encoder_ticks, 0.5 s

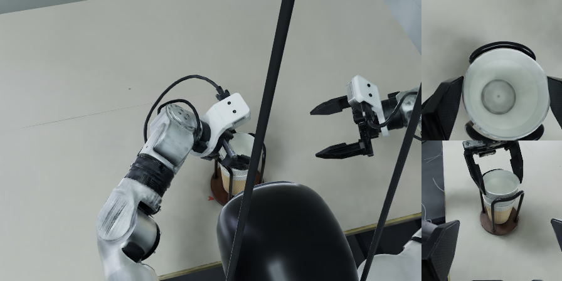R joints -85 -82 99 30 91 -14 78, 318 -186 181, 24 88 -42, 96 -27 0, 81. L joints -87 23 -50 36 -30 45 -57, 356 -65 126, 9 -70 -70, -99 -16 3, 71. Camera -148 120 879, 57 -15 -81, -25 -97 0
1080,1112,3170,2387,3080,1891,2932,81,1060,2314,1477,2457,1703,2558,1402,71

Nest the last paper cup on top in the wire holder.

1080,1112,3170,2387,3080,1891,2932,82,1069,2312,1479,2451,1702,2559,1412,82
